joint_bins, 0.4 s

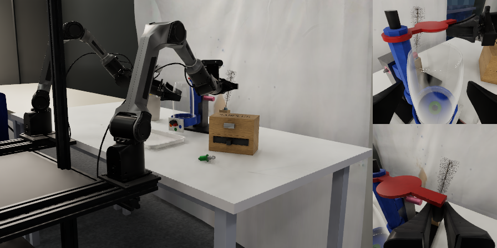R joints 6 115 -66 -29 -41 19, 529 -104 196, 85 51 -12, 52 -86 2, 17. L joints -26 108 -54 34 -36 -21, 443 39 155, 71 -63 -31, -67 -74 -5, 99. Camera -523 -1103 349, 65 73 -20, 75 -66 0

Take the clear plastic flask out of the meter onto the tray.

128 128 128 128 128 128 0 125 136 118 125 130 129 255
